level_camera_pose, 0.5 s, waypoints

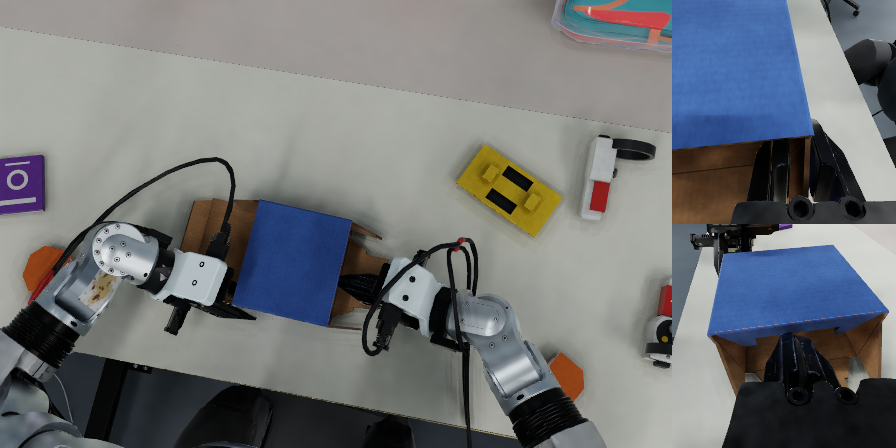R 11 842 146, -86 38 32, 36 3 93, 0. L -100 864 118, 79 55 -28, -33 -2 -95, 9. Camera 899, 0 97 25, 100 0 0
R503710286414538532536503593000 L475716280579555472467498405009

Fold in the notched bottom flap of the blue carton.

R510711282419550530535502593015 L476716279579554471467498406007
